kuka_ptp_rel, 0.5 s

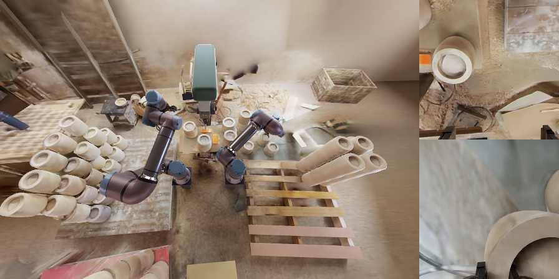R joints 40 -28 76 -138 -90 -125, 573 -713 135, 0 0 -100, -97 26 0, 26. L joints 73 -125 111 -103 -80 -14, 382 298 750, 48 2 -88, -1 100 2, 88. Camera -340 -8 1534, 51 -1 -86, -1 -100 0

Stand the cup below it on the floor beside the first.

R: PTP_REL {A1 -0.17, A2 0.09, A3 0.18, A4 -0.28, A5 0.00, A6 -0.17}
R: GRIP(0.0)
